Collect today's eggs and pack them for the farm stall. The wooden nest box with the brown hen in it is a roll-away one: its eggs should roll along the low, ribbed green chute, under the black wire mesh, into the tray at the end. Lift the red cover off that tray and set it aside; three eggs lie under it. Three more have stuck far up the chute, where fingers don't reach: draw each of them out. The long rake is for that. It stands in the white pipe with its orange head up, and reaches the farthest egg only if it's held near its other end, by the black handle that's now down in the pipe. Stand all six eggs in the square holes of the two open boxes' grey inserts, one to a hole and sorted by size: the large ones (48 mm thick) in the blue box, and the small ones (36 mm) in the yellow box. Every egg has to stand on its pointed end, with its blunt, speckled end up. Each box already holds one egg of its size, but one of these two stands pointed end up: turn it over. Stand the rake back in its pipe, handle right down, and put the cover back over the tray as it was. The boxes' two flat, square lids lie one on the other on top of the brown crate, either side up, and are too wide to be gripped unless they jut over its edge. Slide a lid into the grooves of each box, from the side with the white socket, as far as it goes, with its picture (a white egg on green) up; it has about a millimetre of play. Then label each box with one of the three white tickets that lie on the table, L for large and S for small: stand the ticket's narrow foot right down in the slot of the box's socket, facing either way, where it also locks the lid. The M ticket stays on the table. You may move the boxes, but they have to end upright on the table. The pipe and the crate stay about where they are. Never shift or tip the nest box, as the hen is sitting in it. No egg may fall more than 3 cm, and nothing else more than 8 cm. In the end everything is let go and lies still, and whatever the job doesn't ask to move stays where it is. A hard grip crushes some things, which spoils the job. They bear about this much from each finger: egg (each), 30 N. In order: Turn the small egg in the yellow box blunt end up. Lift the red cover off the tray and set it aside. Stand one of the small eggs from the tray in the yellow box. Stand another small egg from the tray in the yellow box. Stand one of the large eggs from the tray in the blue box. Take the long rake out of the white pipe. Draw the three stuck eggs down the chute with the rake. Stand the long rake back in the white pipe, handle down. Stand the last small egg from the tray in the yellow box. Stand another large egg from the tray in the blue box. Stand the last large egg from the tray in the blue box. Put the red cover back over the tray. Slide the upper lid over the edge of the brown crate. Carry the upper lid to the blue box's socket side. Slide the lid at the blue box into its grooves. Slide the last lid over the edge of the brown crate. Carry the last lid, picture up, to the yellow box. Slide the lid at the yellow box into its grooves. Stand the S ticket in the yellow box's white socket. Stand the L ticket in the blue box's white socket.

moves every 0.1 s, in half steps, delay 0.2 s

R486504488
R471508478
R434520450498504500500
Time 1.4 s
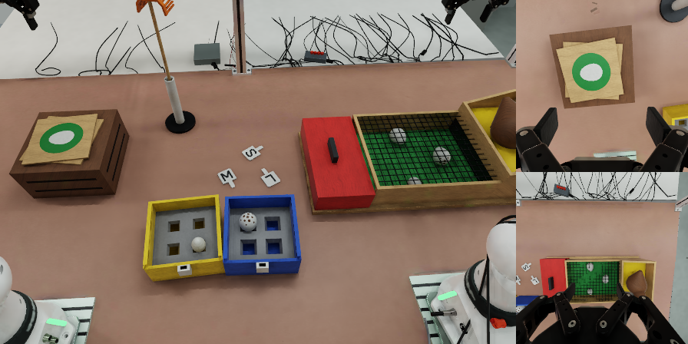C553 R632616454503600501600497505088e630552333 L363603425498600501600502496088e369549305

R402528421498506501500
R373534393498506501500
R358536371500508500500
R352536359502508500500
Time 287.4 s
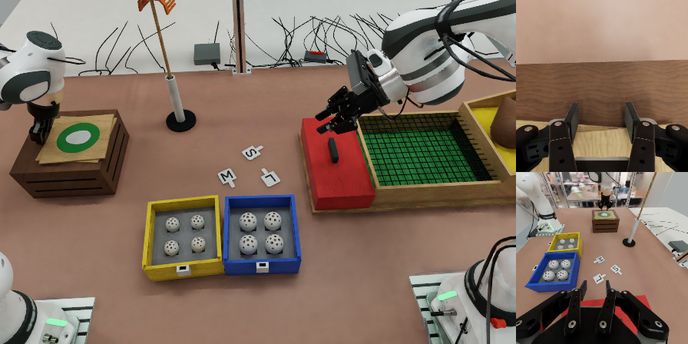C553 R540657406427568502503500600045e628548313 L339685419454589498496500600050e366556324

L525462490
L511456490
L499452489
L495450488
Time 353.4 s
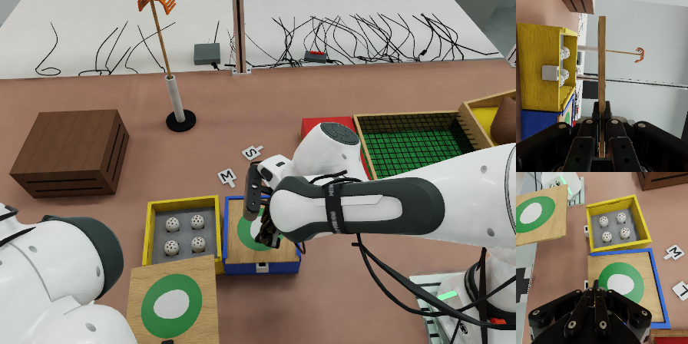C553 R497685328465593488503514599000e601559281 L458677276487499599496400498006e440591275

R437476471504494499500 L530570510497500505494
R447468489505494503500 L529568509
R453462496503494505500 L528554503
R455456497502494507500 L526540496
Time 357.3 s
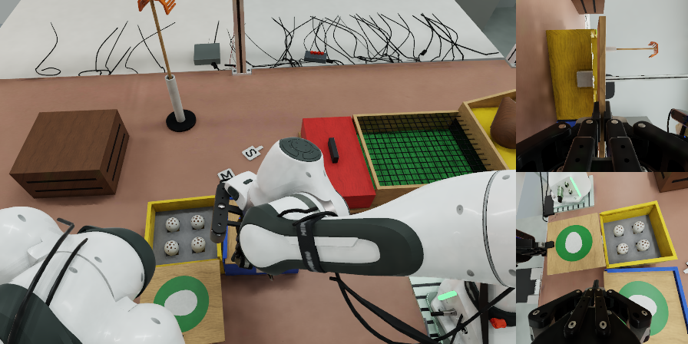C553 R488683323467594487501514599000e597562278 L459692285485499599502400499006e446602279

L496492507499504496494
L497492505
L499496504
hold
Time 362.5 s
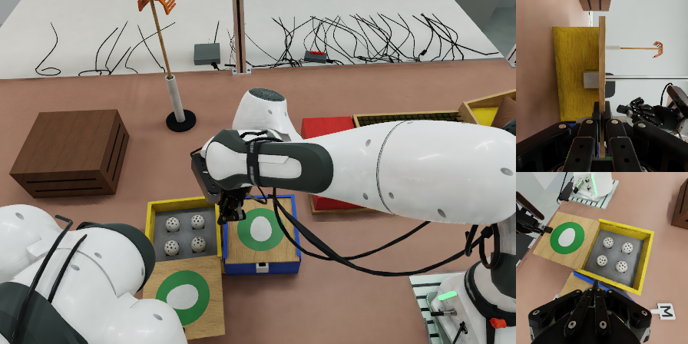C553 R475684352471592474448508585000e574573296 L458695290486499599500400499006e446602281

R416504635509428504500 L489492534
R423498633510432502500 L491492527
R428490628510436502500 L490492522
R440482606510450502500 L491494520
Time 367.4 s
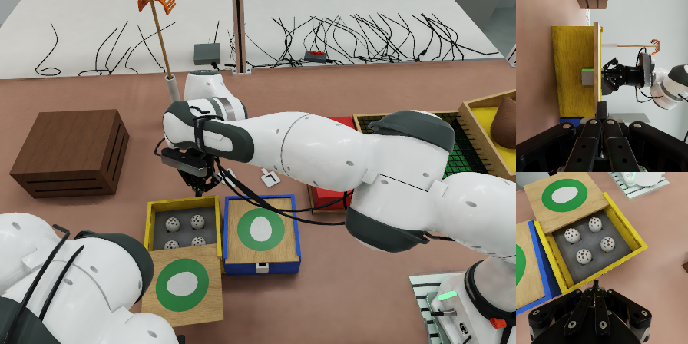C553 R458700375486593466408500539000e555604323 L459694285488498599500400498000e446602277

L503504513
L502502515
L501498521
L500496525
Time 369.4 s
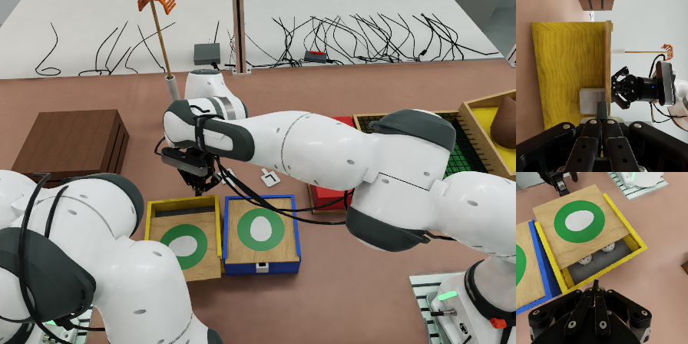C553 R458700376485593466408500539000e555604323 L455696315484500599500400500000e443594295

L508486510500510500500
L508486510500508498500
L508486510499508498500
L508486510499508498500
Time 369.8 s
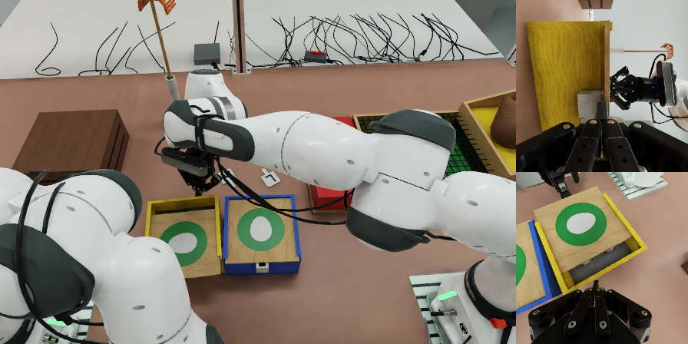C553 R458700376485593466408500539000e555604323 L455696316484500599501400500000e443593296

L506486508500506498500
L502488507
L501492502
hold
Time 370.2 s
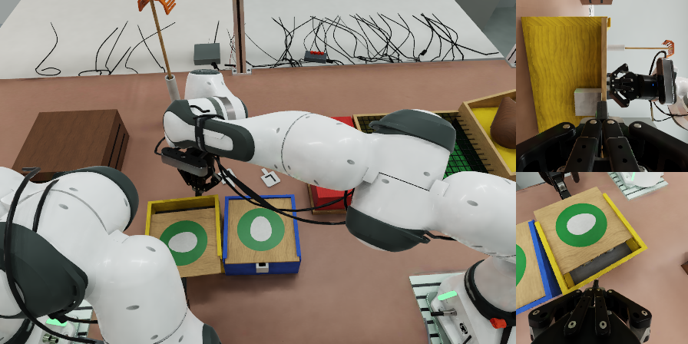C553 R458700376485593466408500539000e555604323 L455695317487500599500400500000e442592295

hold
L501504496
L501504496
L501504496
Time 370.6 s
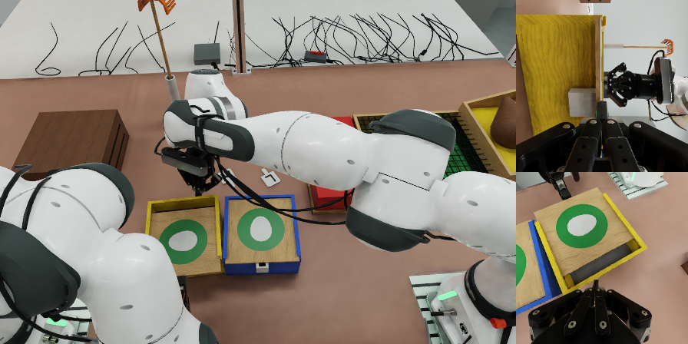C553 R458700376485593466408500539000e555604323 L455694317488500599500400500000e441590295

L501504496
L501504496
L501504496
L501504496
L500504498
L505504495
L510504492
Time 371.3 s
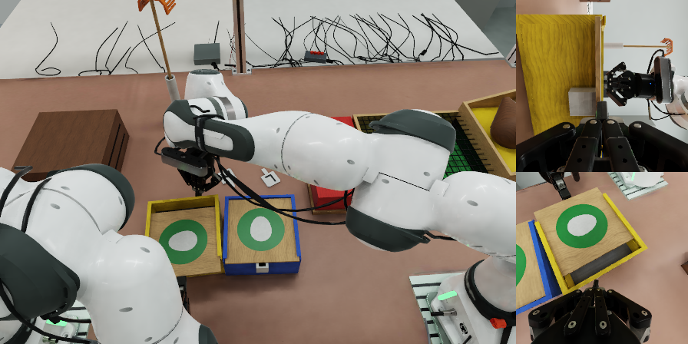C553 R458700376485593466408500539000e555604323 L456694317488500599500400500000e441590294

L524504488
L537504483
L549506486
L554506489
L545508495
L533508498
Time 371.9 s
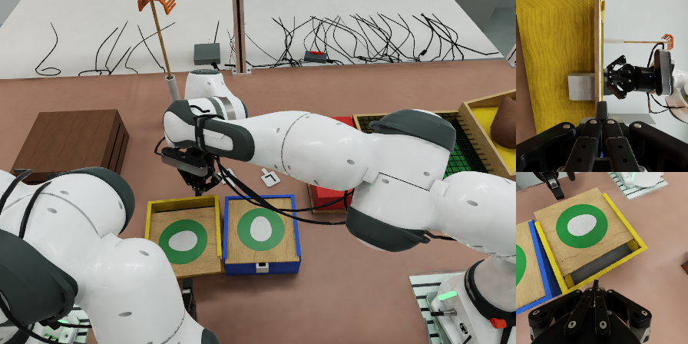C553 R458700376485593466408500539000e555604323 L463693315489501599499400501000e441591293

L518508501
L508508500
L502508500
L501506504
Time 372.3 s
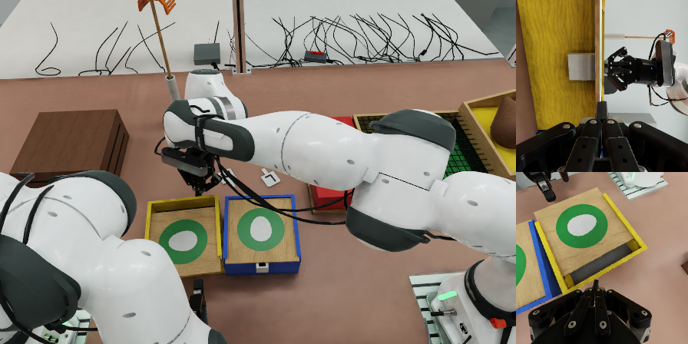C553 R458700376485593466408500539000e555604323 L466694315489501599499400501000e442592293

L499504512
L499504520
L497500528
L495500534
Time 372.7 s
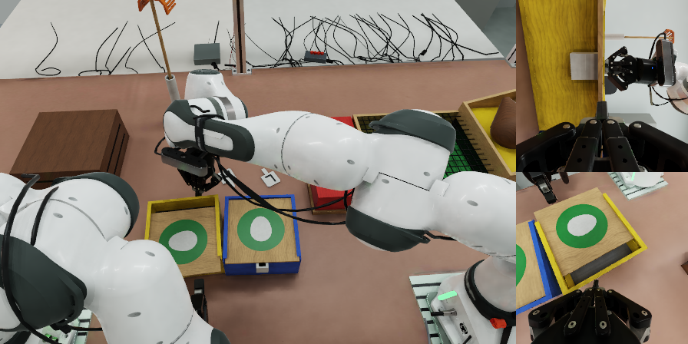C553 R458700376486593466408500539000e555604323 L466695317488500599500400500000e442593293

L493500535
L490500539
L488500538
L486502538
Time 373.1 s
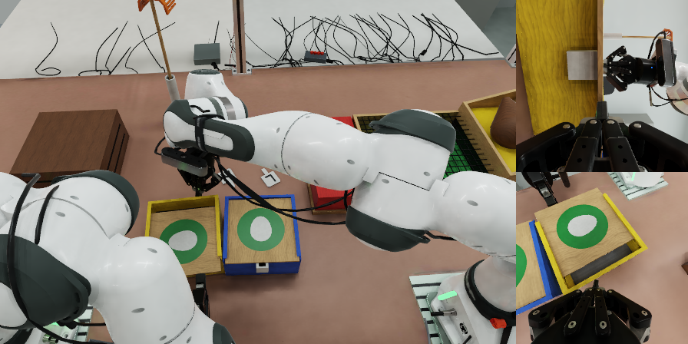C553 R458700375486593466408500539000e555604323 L467694320488498599500400498000e442593294

L487502534
L486500531
L487498526
L488496524
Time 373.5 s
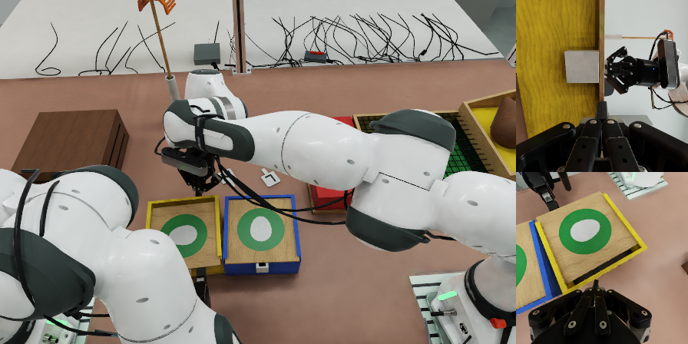C553 R458700375486593466408500539000e555604323 L466695323487498599500400498000e442593296

L489496518
L490494516
L490494514
L490494514
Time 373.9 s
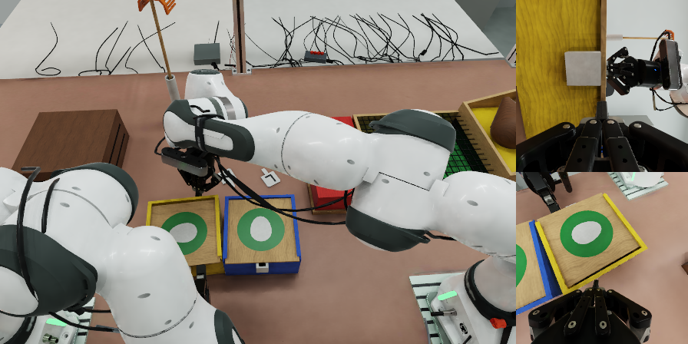C553 R458700375486593466408500539000e555604323 L466695324487498599500400498000e442593297

L490494514
L491492512
L495490505
L497490495
L499490481
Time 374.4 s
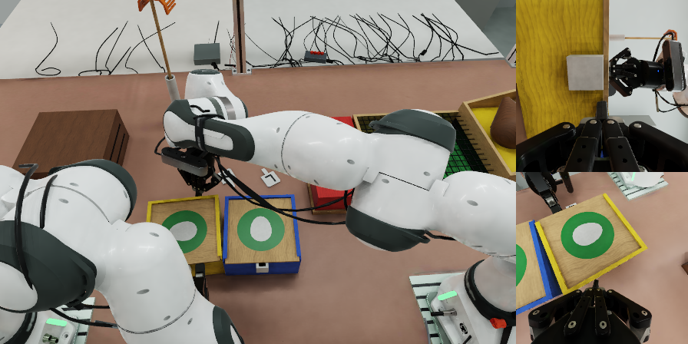C553 R458700375486593466408500539000e555604323 L465696325488500599500400500000e442592297

L502494468
L503496455
L504496445
L501496447
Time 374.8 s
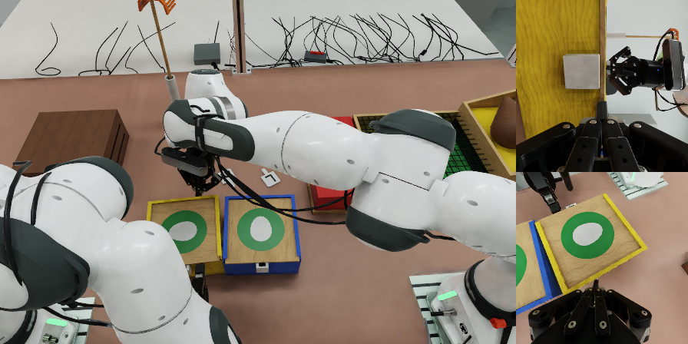C553 R458700375486593466408500539000e555604323 L466695323490501599499400501000e441591297

L498496450504496501500
L497496462504494501500
L497498470504492501500
L495498478504490501500
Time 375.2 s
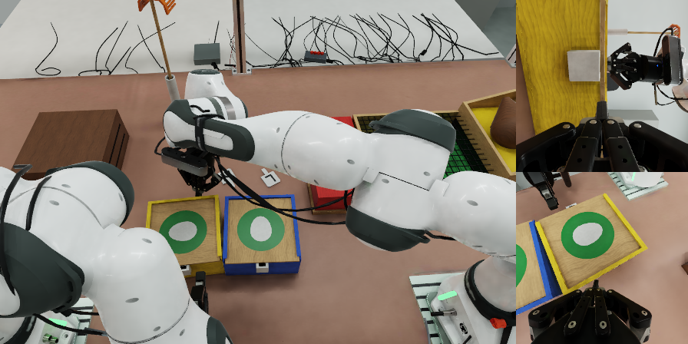C553 R458700375486593465408500539000e555604323 L466695319492502600499400502000e441590295

L495498480504490501500
L495498480504490501500
L495498480504490501500
L499500481504492501500
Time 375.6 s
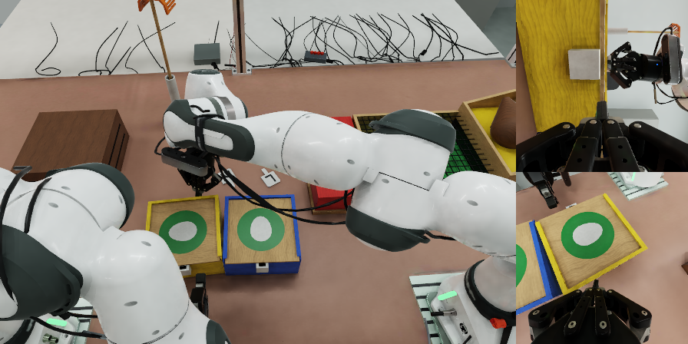C553 R458700375486593466408500539000e555604323 L466694319490502599499400502000e441591294

L500504485
L498508491
L497512497
L497510503
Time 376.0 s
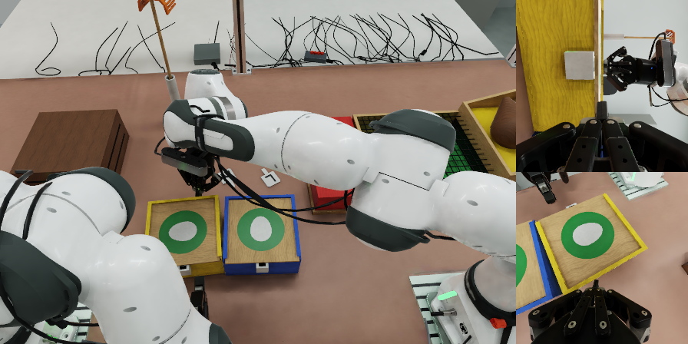C553 R458700375486593466408500539000e555604323 L466693316488501599499400501000e442591293

L499506506
L501500504
L501496502
L502494500
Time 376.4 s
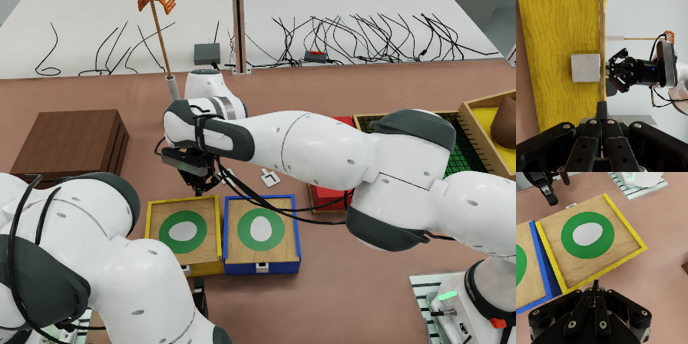C553 R458700375486593466408500539000e555604323 L466695317487500599501400500000e443593293

L502496500
L500496500
L500496500
L500496500
L500496500
L500496500
L500496500
L500496500
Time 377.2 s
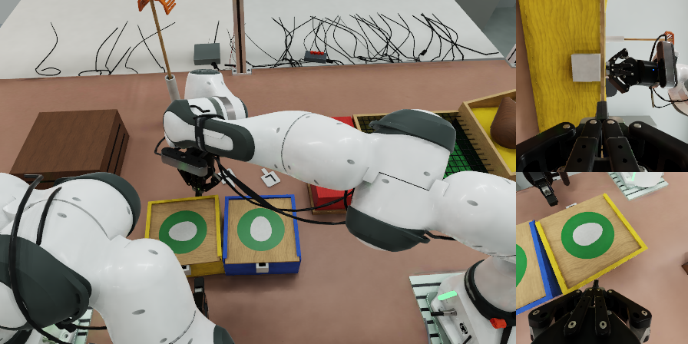C553 R458700375486593466408500539000e555604323 L466695316487500599500400500000e443593293

L500496502
L500496502
L500496502
L500496502
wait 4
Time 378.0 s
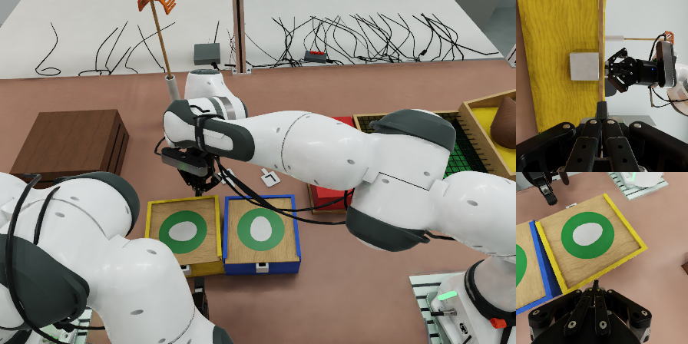C553 R458700375486593466408500539000e555604323 L466694316487500599500400500000e442593293

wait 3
R499488504 L502488499
R500476506 L501472494
R504446517 L503436486
R509418529500502498500 L501402482
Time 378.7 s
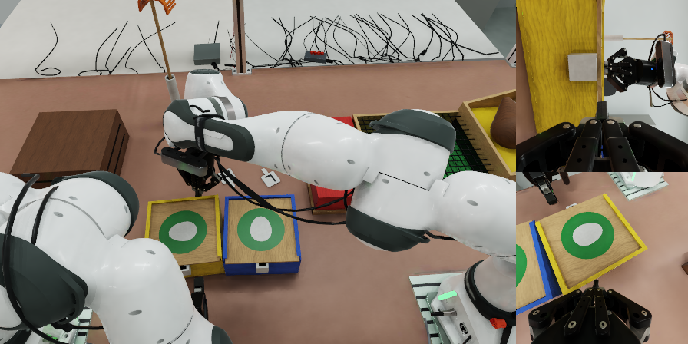C553 R457699375486593466408500538000e555603324 L466693316488500599499400500000e441590293

R527392554509510490540 L498366475
R542376579519516484540 L496344474
R565376608534526472540 L492346482499496489500
R584384625547532462540 L488358489498492475500
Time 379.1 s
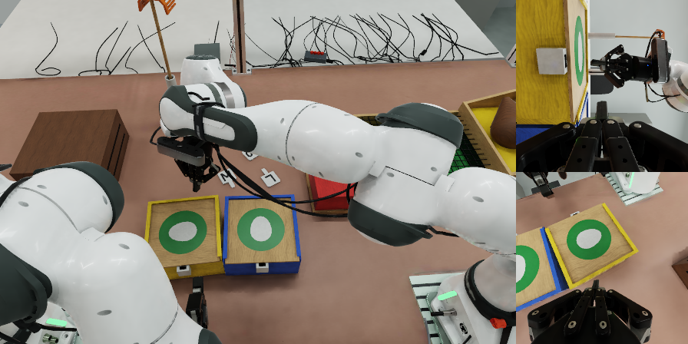C553 R460684382489595471409502541022e557599324 L467676311488500599497400500000e434580291

R595418636557536455530 L482392506499486448500
R599450639564538450517 L477424519499480425500
R599508645572538446500 L472456530496476402500
R597554655577538441500 L468474535496474387500
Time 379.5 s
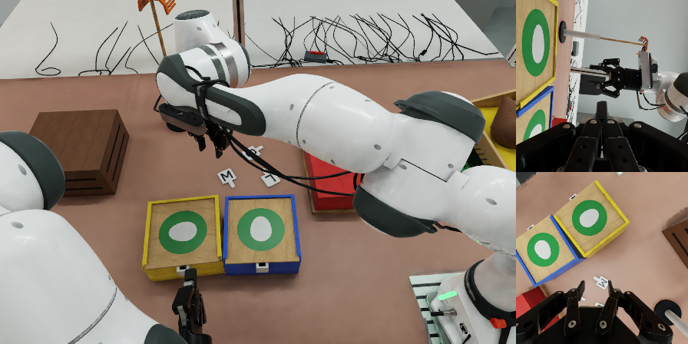C553 R474669401508600497419508558058e557598324 L466658310484503599469405498000e421566289

R590598655578534439500 L468480535495472381500
R584620656578530439500 L471476534496472377500
R565634632566522451500 L472470530499472376500
R550636610554514460500 L474466528499472376500
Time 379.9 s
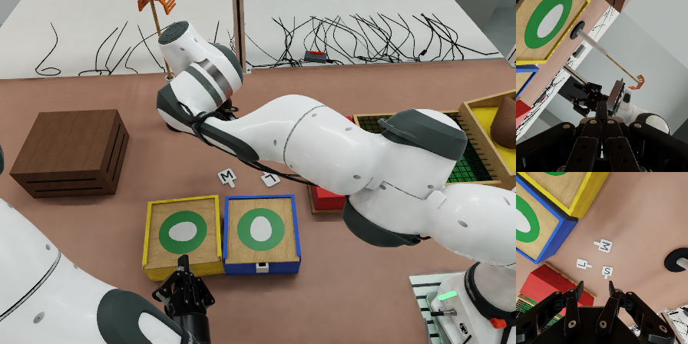C553 R487678418534591522433507574058e555608325 L463656315478515596425434493000e410559288

R530624578536506474500 L472462528501468376500
R513610553524502486500 L472460528505464377500
R503576538516500494500 L474460528508456380500
R497548528511498499500 L476462529508448382500
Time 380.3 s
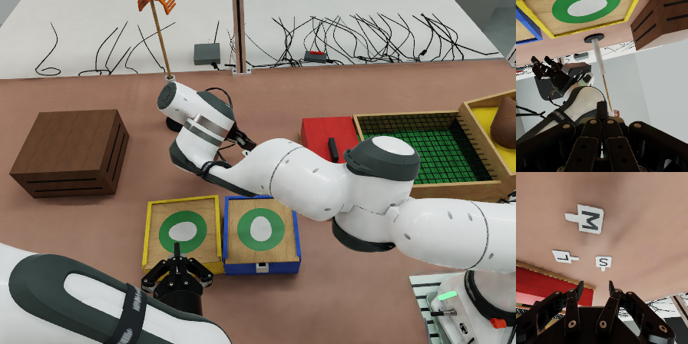C553 R494701428551579535439504579058e553627332 L459653320477529593403492479000e393552282

R494520523508498500500 L478468529507442386500
R495502521506498501500 L482470529505438386500
R495496519506498501500 L484470529504436387500
R499496518 L485468527505434386500
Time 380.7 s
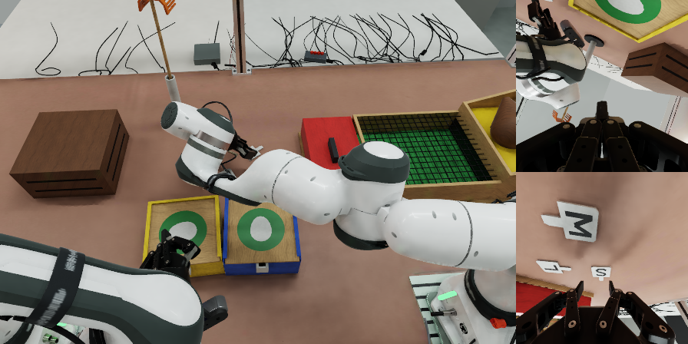C553 R494708429551577537439502579058e554634335 L454648325472538588424548455000e378549275

R502498517 L485466527507434386500
R504498517 L483464525507434386500
R504498517e501492504 L490470516504456420500
R502498515e501492502 L496476507502476453500
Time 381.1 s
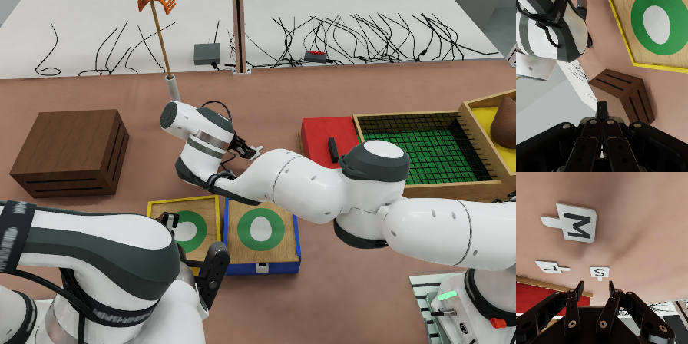C553 R493708430551577538439502579058e554634336 L451645329470552580481579441000e368550270

R499502506 L502484499500488477500
R497498497 L508494492497494487500
R495492495 L513498491496496491500
R495492495 L515500491496496493500
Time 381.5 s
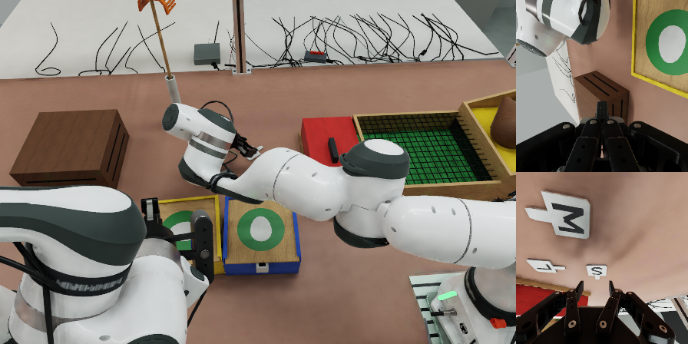C553 R494708432551576540438500579058e555634337 L449643331472555579501582443000e361552265

R499496496 L512496493497498495500
L511494497
R504504499 L511494499
R506504500 L509494498
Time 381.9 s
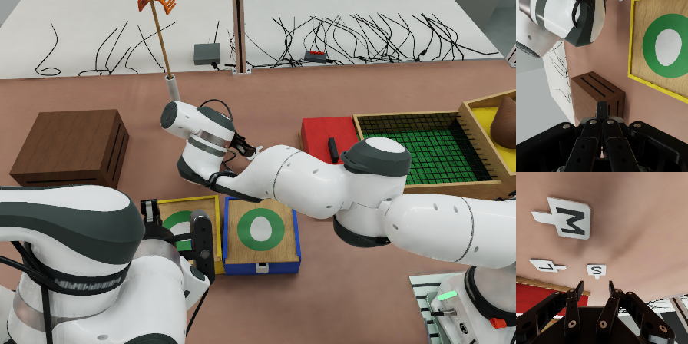C553 R493707432550577540438500579058e555633337 L450643330473557578504581442000e361552265

R504504499 L504496499
R504502499
hold
L492494508503476474500
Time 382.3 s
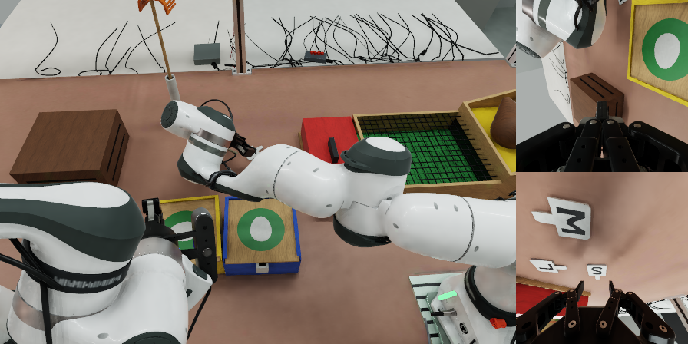C553 R493707432551577539438500579058e555633337 L451642330473557577505581442000e361552265

L485488519506452444500
L478478528511430424500
L477468533515418417500
L475464535517412416500
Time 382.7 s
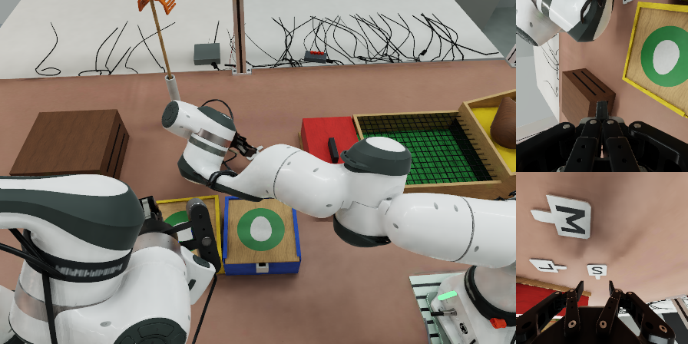C553 R494708432551577539439501579058e555633337 L449642332470562573533578447000e361552263

L475464533519408416500
R501496502 L475466533519406418500
R501496504 L476468531517406418500
R501496504 L473468532517406420500
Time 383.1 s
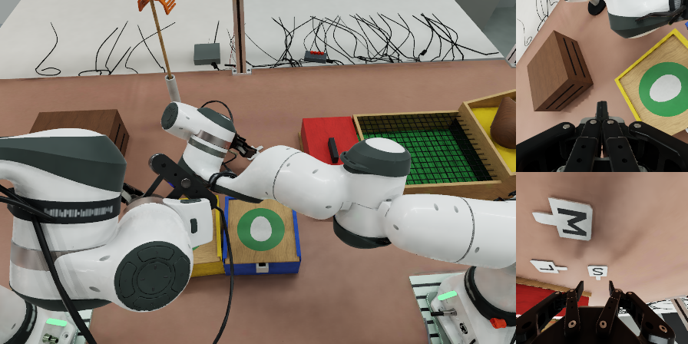C553 R494708431551577539438501579058e554633336 L446638337466572561585551487000e360554258

R500496502 L469468533517406420500
L448468542514412429500
Re502490507 L427472550510418437500
Re502488507 L389480564503430449500
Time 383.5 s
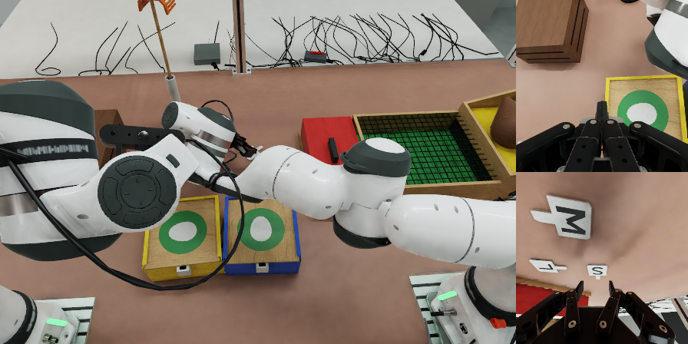C553 R494708432551576540438500579058e554633336 L443634341469581550594518529000e359557253

R497504495 L357488573498438460500
R497504497495502505500 L335496580492446467500
L326500581489450470500
L324504581486456474500
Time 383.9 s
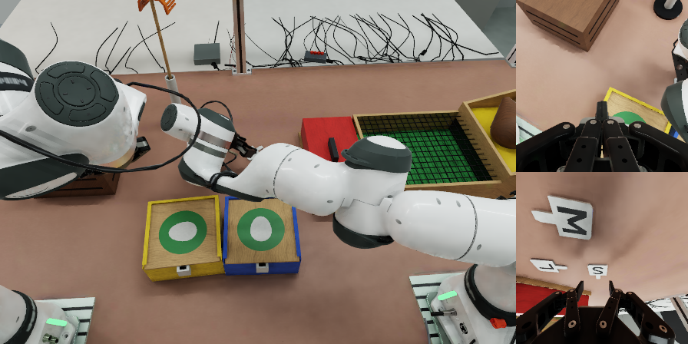C553 R494707431551576540438501579058e554632337 L425630353472588538579499561000e356560247

L326504581484458475500
L328504582483460477500
L332504583483460479500
L334502585482460481500
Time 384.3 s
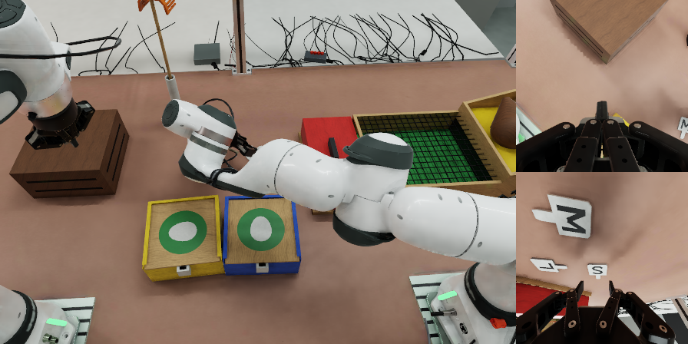C553 R494708432551577539439501579058e555631337 L395628368479595522558494581000e357561245

L336500592480460482500
L347502597477462484500
L357504598477464486500
L392508584477474492500
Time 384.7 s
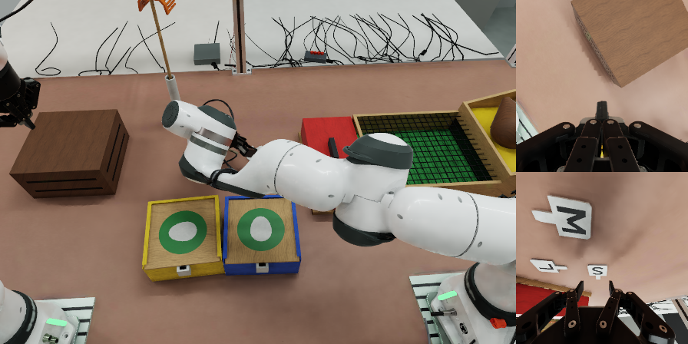C553 R494708432551577539439501579058e555631337 L369626379489599513538492592000e361557251

L423512565481480495500
L463512540484490498500
L487510519487496501500
L499508506489500501500
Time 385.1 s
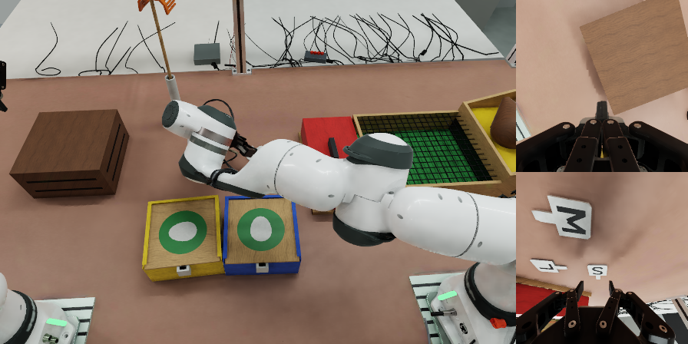C553 R494708432551577539439501579058e555631337 L357626388492599507528496596000e363552262

L500508498491502502500
L501508496492502500500
L501510496492502500500
L502510500494502500500
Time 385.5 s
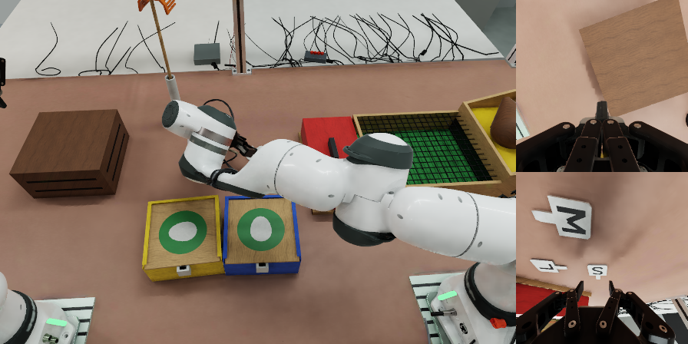C553 R494708432551577539439501579058e555631337 L357626389492600505527497596000e363551265

L501508504
L501506504
L501502502
hold
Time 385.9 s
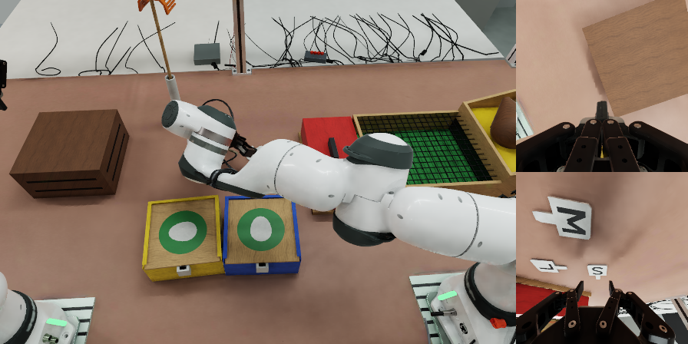C553 R493708431551577539439501579058e555631337 L357628389492600503528499596000e363551266

hold
hold
hold
hold
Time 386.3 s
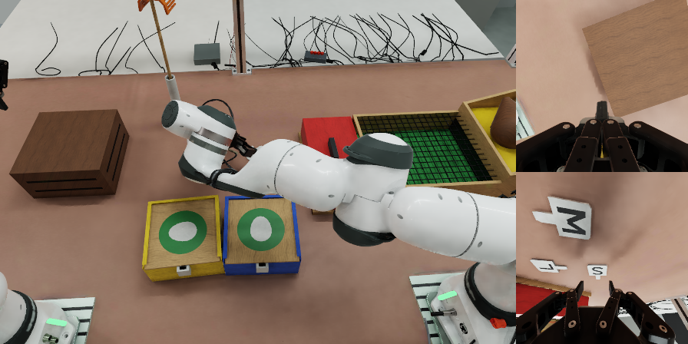C553 R494708431551577539439500579058e555632337 L357628389492600502528500596000e363551267

hold
R501506502
R501510502
R501524502
R501536502
R501546502
R501550502
R500544502
R498538501
R493528502
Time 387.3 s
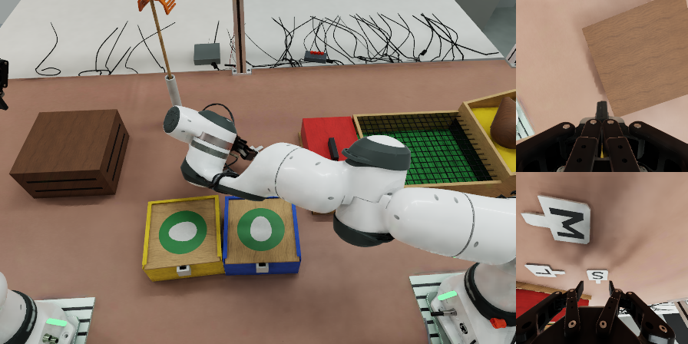C553 R495713432552576539439501579058e555635339 L357628389492600502528500596000e363551267

R494522500
R496516501e508510517
R499512498
R497510495
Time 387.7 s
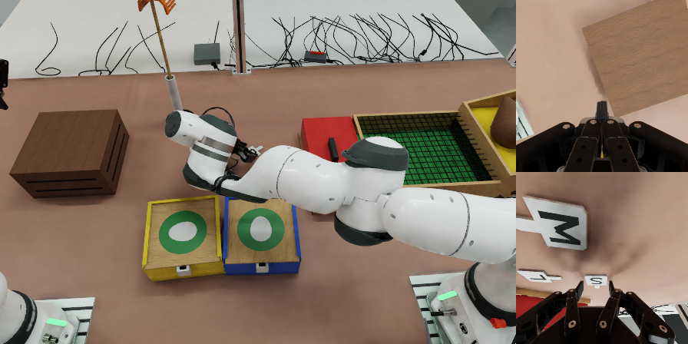C553 R494715432551576540438500579058e556637340 L357627389492600503528500596000e363551267

R497506497
R495502497
L500504500
R500500498500502502460
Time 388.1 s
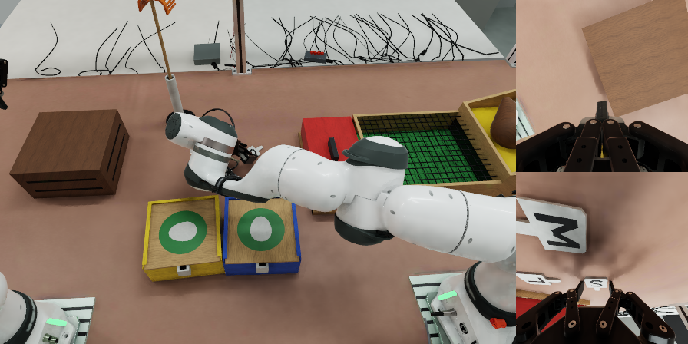C553 R494716432551576540438500579058e557638341 L357627389492600503528500596000e363551267

R502500499500502500460
R501500496500500500460
R503500497500500500460
R503500497500500500460e499496498
